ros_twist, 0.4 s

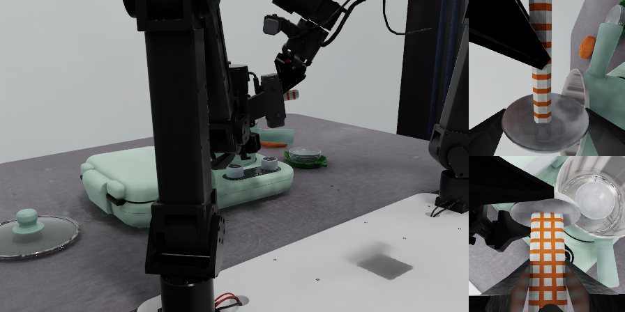R 243 -59 212, 36 34 -87, 69 -72 1, 33. L 284 -11 193, 69 -72 -1, -14 -11 -98, 77. Camera -440 593 361, 75 -61 -27, -63 -78 0

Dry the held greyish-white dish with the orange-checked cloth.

right_twist: {linear: {x: 0.000, y: 0.000, z: -0.001}, angular: {x: 0.00, y: 0.00, z: 0.00}}
right_gripper: {position: 0.021}
left_twist: {linear: {x: 0.000, y: 0.000, z: 0.001}, angular: {x: 0.00, y: 0.00, z: 0.00}}
left_gripper: {position: 0.065}
